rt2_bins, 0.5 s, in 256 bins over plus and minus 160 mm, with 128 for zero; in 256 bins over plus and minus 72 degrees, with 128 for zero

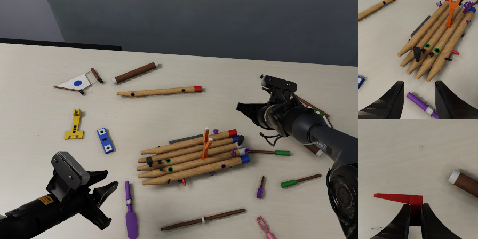R 454 -216 86, 58 -3 -82, -23 -97 -13, 11. L 197 149 153, 66 -50 -56, -61 -80 0, 30. Camera -8 -31 734, 55 6 -83, 10 -99 0

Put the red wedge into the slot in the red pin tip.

0 51 162 152 137 113 145 255 128 128 128 128 128 128 176
